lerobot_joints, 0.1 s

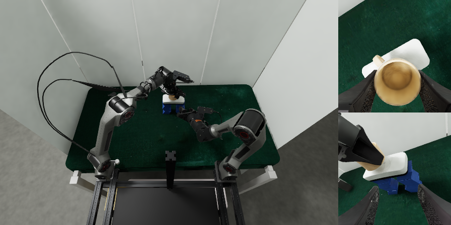R joints 52 92 -19 38 -52 13, 300 -104 168, 88 33 -34, 16 -88 -45, 60. L joints -42 123 -114 3 65 -12, 384 -34 194, 29 -16 -94, -50 -87 0, 57. Camera -242 -12 941, 56 0 -83, 0 -100 0
{"right_j1.pos": 52.1, "right_j2.pos": 92.3, "right_j3.pos": -19.3, "right_j4.pos": 38.5, "right_j5.pos": -51.8, "right_j6.pos": 13.2, "right_grip.pos": 60, "left_j1.pos": -42.3, "left_j2.pos": 123.3, "left_j3.pos": -113.9, "left_j4.pos": 3.2, "left_j5.pos": 65.4, "left_j6.pos": -12.1, "left_grip.pos": 57}

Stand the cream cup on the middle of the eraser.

{"right_j1.pos": 52.1, "right_j2.pos": 92.3, "right_j3.pos": -19.3, "right_j4.pos": 38.5, "right_j5.pos": -51.8, "right_j6.pos": 13.2, "right_grip.pos": 60, "left_j1.pos": -42.3, "left_j2.pos": 124.1, "left_j3.pos": -112.2, "left_j4.pos": 3.8, "left_j5.pos": 61.8, "left_j6.pos": -12.5, "left_grip.pos": 50}
